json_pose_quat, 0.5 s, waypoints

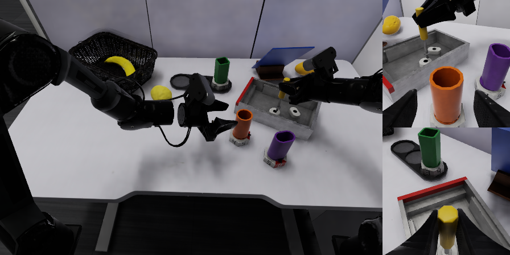R 400 -216 129, 68 58 -45, 65 -76 1, 16. L 295 -54 113, 31 -90 -31, -95 -31 -3, 54. Camera -93 16 536, 63 4 -77, 5 -100 -1
{"right": {"position": [0.400, -0.216, 0.129], "rotation": [0.180, -0.798, -0.300, -0.491], "gripper": 0.016}, "left": {"position": [0.295, -0.054, 0.113], "rotation": [0.336, 0.650, -0.481, 0.483], "gripper": 0.054}}

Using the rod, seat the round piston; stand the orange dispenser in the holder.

{"right": {"rotation": [0.180, -0.798, -0.299, -0.491], "gripper": 0.000}, "left": {"position": [0.295, -0.063, 0.100], "rotation": [0.350, 0.652, -0.480, 0.472], "gripper": 0.055}}
